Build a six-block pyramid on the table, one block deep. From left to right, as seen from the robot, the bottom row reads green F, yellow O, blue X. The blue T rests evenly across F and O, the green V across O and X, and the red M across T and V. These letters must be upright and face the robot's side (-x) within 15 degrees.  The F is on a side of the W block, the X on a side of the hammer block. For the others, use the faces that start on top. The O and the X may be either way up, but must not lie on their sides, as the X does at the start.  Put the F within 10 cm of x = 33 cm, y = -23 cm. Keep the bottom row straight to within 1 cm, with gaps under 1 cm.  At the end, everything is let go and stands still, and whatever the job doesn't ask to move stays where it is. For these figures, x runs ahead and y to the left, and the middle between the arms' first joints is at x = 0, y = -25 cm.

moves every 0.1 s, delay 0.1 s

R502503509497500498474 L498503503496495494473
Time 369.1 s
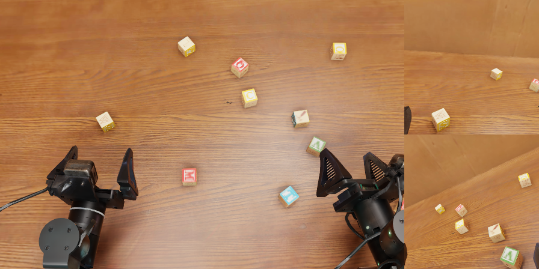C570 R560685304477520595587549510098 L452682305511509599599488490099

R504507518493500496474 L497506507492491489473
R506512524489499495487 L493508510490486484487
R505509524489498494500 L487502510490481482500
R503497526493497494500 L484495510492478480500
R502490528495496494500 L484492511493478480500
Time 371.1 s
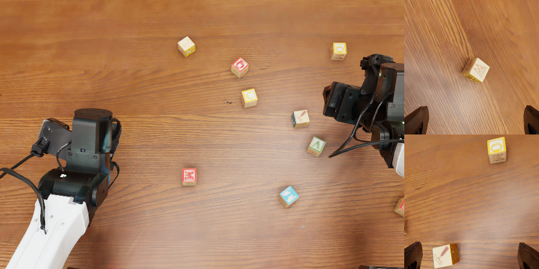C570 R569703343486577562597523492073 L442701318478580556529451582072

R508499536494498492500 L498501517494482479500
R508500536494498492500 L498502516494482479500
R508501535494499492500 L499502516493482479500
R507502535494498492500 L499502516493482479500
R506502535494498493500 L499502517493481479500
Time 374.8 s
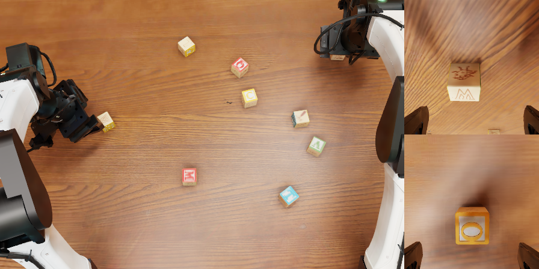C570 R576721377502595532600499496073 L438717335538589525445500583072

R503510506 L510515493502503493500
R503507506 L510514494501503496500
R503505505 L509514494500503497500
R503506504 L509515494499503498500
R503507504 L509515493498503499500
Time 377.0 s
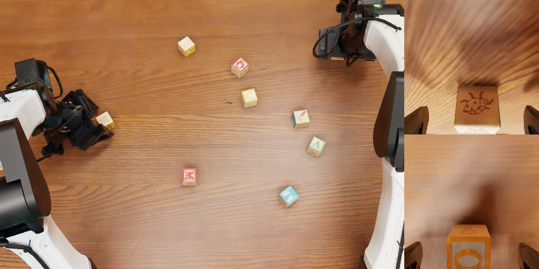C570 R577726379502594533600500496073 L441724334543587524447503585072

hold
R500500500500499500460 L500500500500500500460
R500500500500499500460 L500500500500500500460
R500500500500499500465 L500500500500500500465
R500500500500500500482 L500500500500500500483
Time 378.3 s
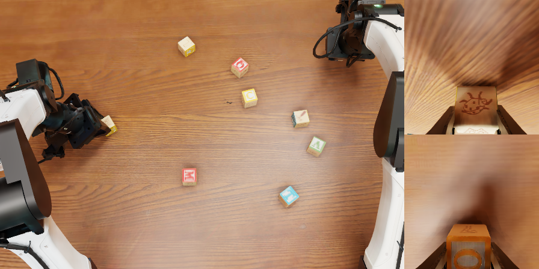C570 R576726376501595530600500495029 L443722331541589519451504587030

R502467477503513499490 L487473497505511526490
R504465475504516499490 L484478494504512528490
R507465476506518498490 L482481491503512529490
R508468477506519498490 L482484487502512530490
R508472475506519498490 L482486485501511530490
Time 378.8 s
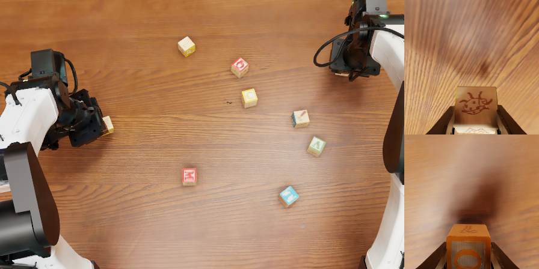C570 R578721364506596527598500479029 L442717328519597517467490594030

R508474475506519498490 L481487483501511530490
R508475475505519498490 L479488484501511530490
R508476475505519497490 L479488484502511530490
R508478475506519497490 L479488486502511530490
R508480474506519497490 L479487486503511530490
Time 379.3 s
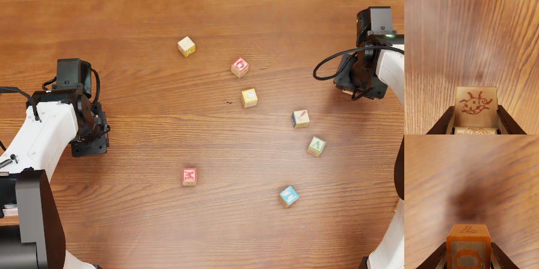C570 R580719350512596525591499459029 L440716320492599515488484598030

R507481474506519497490 L479487487503511531490
R507483475506519497490 L479487487503511531490
R507484475506519497490 L479487488503511531490
R506486475506519497490 L479488488503511531490
R506487475506518497490 L479488488503511531490
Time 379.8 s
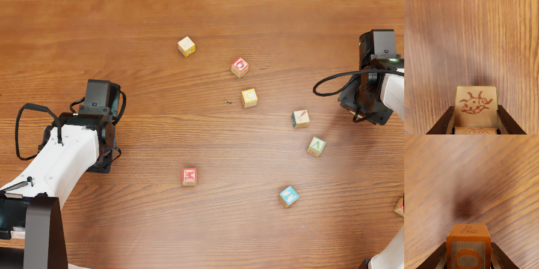C570 R583718337518596521580498441029 L437717314465591520511483598030

R506488475506518497490 L480488488503511531490
R507489475505518497490 L480488488503511531490
R508491475505519497490 L481488489503511531490
R509494475506519497490 L481488489503510531490
R510497474505519497490 L482489490503510531490
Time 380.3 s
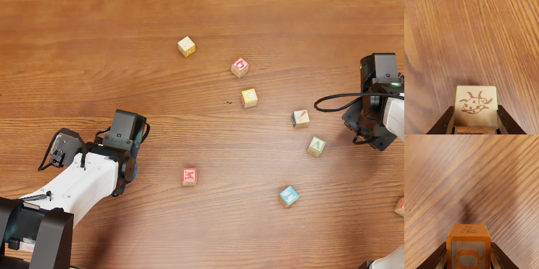C570 R584720322523596516565497424029 L434720307441574531536490593030

R509498477505518496490 L483490492503509530490
R507496486505514496490 L485489494502506524490
R507498494506511496490 L486493494500505522490
R506501499506508496490 L488496497501504519490
R505502499505506497490 L490499496501504518490
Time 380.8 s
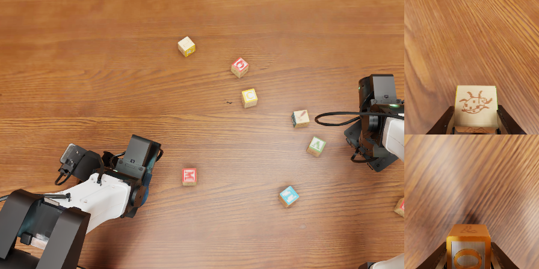C570 R585724316526596515554498416029 L432722305430560540547496588030

R505499499504505497490 L491495496500502515490
R504498501503504497490 L491495498500501512490
R504498503503503497490 L493495501502500508490
R504499503503502496490 L493498500502499507490
R504502501502502496490 L494501499501499506490
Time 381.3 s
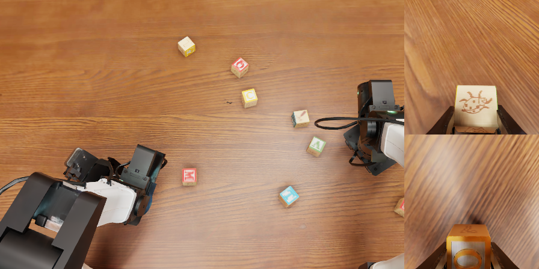C570 R585725316526595516553500415029 L431723305426553542549499587030

R504503500501502497490 L495503499500499505490
R504502500500502497490 L496504497499499503490
R503502500500502497490 L497504497
R502502499500501497490 L498504497
R502502499500501497490 L499504497
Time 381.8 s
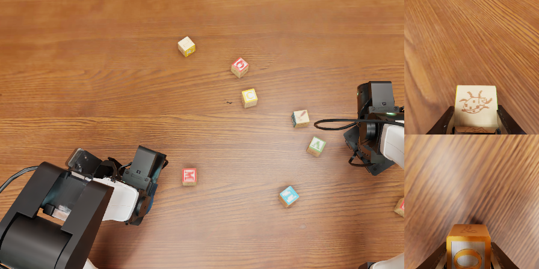C570 R586726317527595517552501415029 L430724306424550542549500587030

R502502498 L499504497
R502502498 L499504497
R502502497 L499504497
R502502497 L499503497
R501501497 L499503497
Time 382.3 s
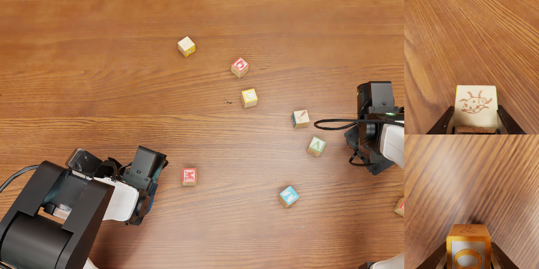C570 R587726317529594518551500414029 L430724305424549542548500587030

R500501497 L500503497
R500501498 L500502498
R500501498 L500502498
R500501498 L500502498
R500501498 L500502498
R500501498 L500502499
R500501498 L500502499
L500502498
L500502498
L500502499
L500502499
L500502499
R500501499499500500540 L500502498499501500540
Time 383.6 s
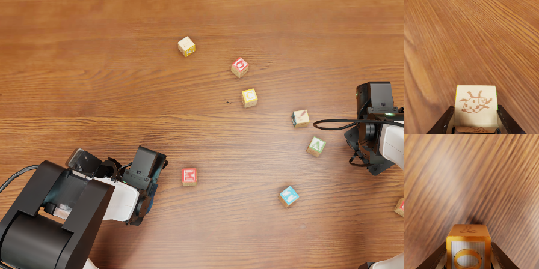C570 R587726317530594518551500414029 L430724305424549542548501587030

R500501499499500501540 L500502498499501500540
R500497504501500501527 L500497502501500501527
R500491511504500500505 L500491508504499502500
R499492511504500501500 L501492508504500501500
R499492511504500501500 L501492508504500501500
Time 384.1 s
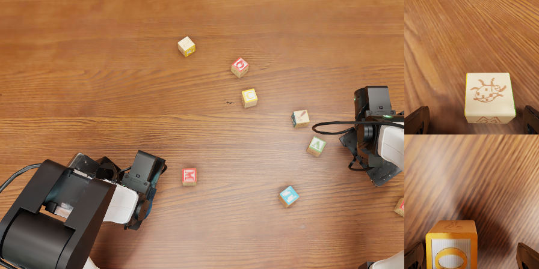C570 R587728313530595513551496414071 L430726303425553540549503587071

R499492510504500501500 L501493507504500501500
R499492510504500501500 L500493507503500501500
R497486508504500500500 L502489504503499501500
R495480505 L504485501503499501500
R496475503501496500500 L507479498504499501500
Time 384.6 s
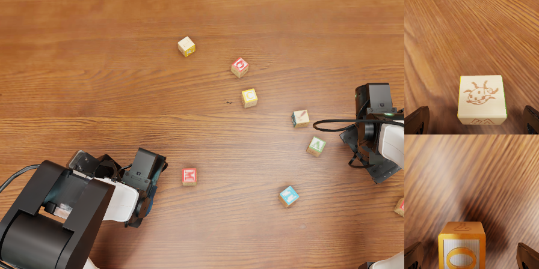C570 R586724315529594515551498414071 L431724303425553539550506586071

R497476503500493501500 L510475498505499500500
R497483503497486501500 L506478501504498494500
R497489504495481502500 L502483504502496488500
R497494503493476502500 L500489503497497484500
R498495503493474503500 L499494502493498482500
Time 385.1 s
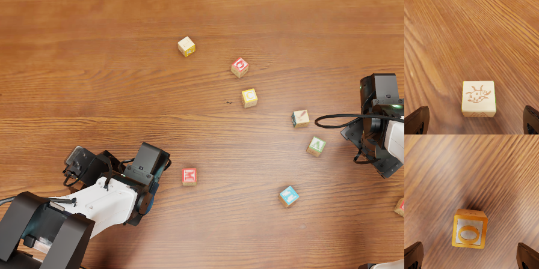C570 R585719316525596515564495424071 L432717303429559538548502588071

R499496502492473503500 L500497502491500482500
R499496502492473503500 L501498503490502481500
R498496503491472503500 L501499503490502481500
R498498502491472503500 L501498503490503480500
R498501503490472503500 L502498504490503480500
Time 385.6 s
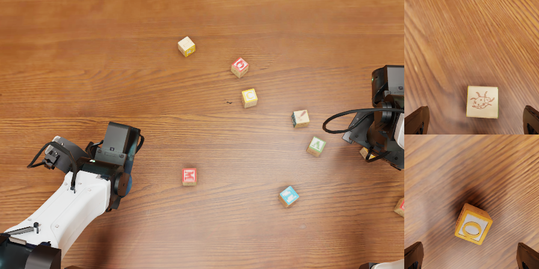C570 R585715317518598513586491449071 L430715303443578527546503589071

R498503501490472503500 L502498505491503480500
R499503501490472503500 L503498506491503479500
R499502501490472503500 L502499505491503479500
R499502502490472503500 L502500505491503479500
R498503502490472503500 L502502504490504479500
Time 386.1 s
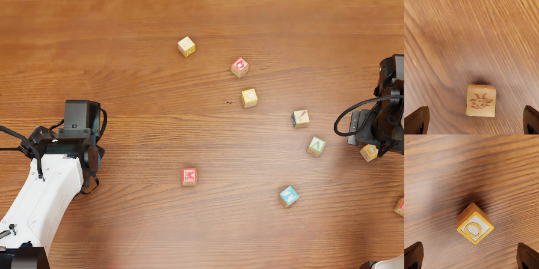C570 R585713318513599506598488485071 L427712305467593515546502589071

R499503502490473504500 L503502504490504479500
R499503502490473504500 L503501505491503479500
R499503503490473504500 L503501505491503479500
R499503503490473504500 L502501506492502480500
R498503503490472504500 L501501506492502480500
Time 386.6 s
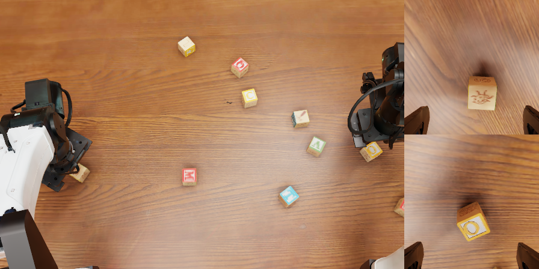C570 R585712319510600498598491516071 L426711306488599502547504588071

R497504502490472504500 L501501506492502479500
R497504502490472504500 L500501506492502479500
R497504502490472504500 L500501506493502479500
R498505502493480503500 L502502506496502485500
R498506501496488503500 L504502505499501491500
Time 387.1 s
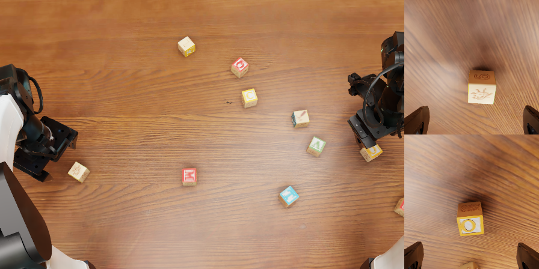C570 R586711321509599491588497547071 L423711308510599490548503588071

R499506499497494502500 L505502502500501494500
R498506498497497502500 L504502500499500496500
R498506498497498501500 L503502499499499497500
R498506498497499501500 L502502499498499497500
R498506498 L501502499
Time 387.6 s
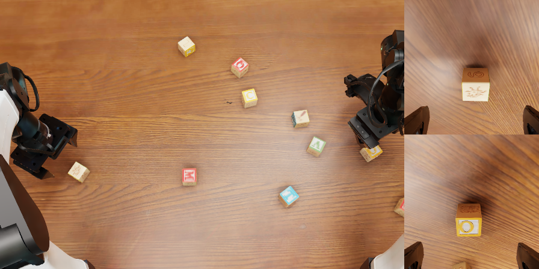C570 R585712321509599490586498551071 L425711308514599491549501587071

R499503499 L501502500
hold
hold
hold
hold
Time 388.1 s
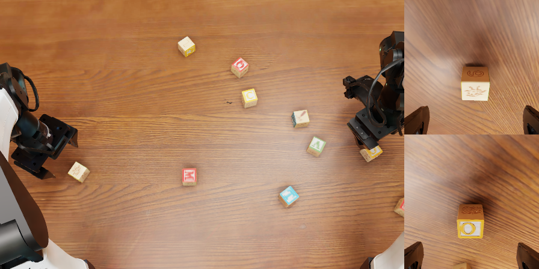C570 R585713320508599488586499552071 L425711308515598490549501587071

R501510497494500497500
R503518494488500493500
R503517495489500493500
R504516496492501492500
R505512498495501492500
R505512498495501492500
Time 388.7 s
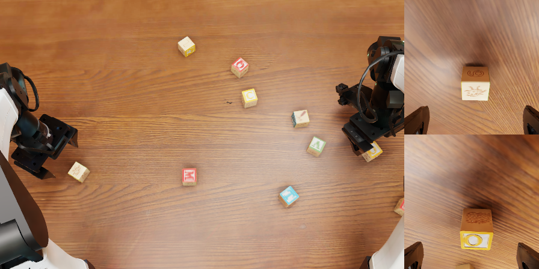C570 R585719318511596475586503552071 L425712308515598490549501587071

R504511497495500493500
R505509498497501494500
R505507499499501495500
R505507499500501496500
R505508499501501497500
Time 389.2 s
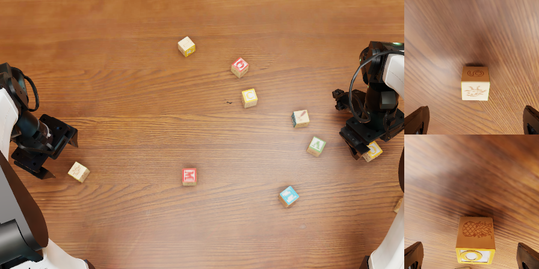C570 R586723317515594470586503551071 L425712308515598490549501587071

R505510497500501497500
R504509495499501497500
R504508492498501497500
R504506492498501497500
R504506492498501497500
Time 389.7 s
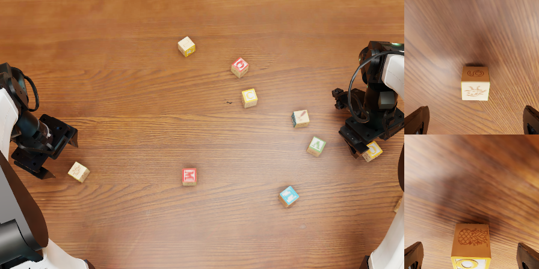C570 R586724319515595472586502551071 L425712308515598490549501587071

R504506492498501497500
R504506492498501497500
R503504493498500498500
R502502496
R501501498
hold
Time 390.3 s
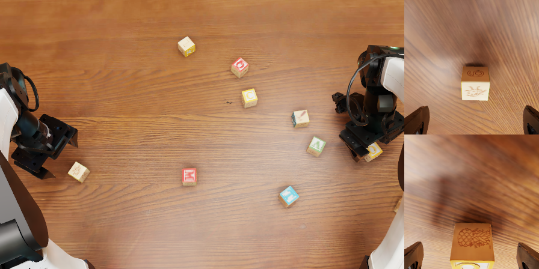C570 R587725317517594470586501551071 L425712308515598490549501587071

hold
hold
hold
R500500500500500500460
R500500500500500500460
R499500500500500500466
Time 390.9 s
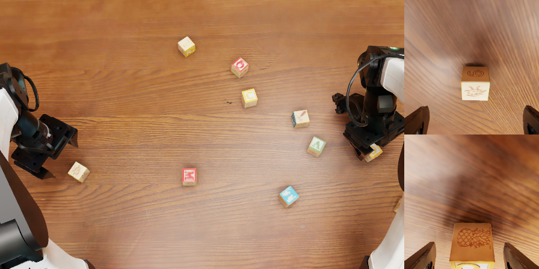C570 R587725317517594470586501551033 L425712308515598490549501587071

R500500500500500500484
R500500500500500500488
R500500500500500500488
R500500500500500500488
R500491500
R500482500
R495472503505501501490
R491462508510501502490
